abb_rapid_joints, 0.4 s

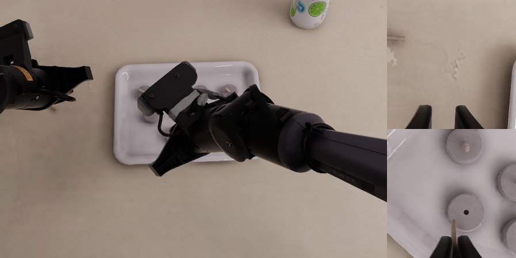R joints 48 112 -61 6 20 -6, 286 15 69, 31 34 -89, 73 -68 -1, 2. L joints -15 96 -44 -8 11 -20, 362 214 67, 50 -18 -85, 19 -93 31, 16. Camera 6 -1 696, 42 -1 -91, 4 -100 3
T_ROB_R: MoveAbsJ [48.3,111.8,-61.5,6.5,20.0,-5.7], vmax, fine, tool0;
T_ROB_R: g_MoveTo 2.5;
T_ROB_L: MoveAbsJ [-15.3,95.8,-44.4,-8.5,10.9,-20.4], vmax, fine, tool0;
T_ROB_L: g_MoveTo 16.2;

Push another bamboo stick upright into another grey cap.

T_ROB_R: MoveAbsJ [47.8,112.5,-61.2,6.4,18.3,-5.9], vmax, fine, tool0;
T_ROB_R: g_MoveTo 0.0;
T_ROB_L: MoveAbsJ [-13.1,100.4,-54.9,-0.3,28.2,-43.0], vmax, fine, tool0;
T_ROB_L: g_MoveTo 16.6;
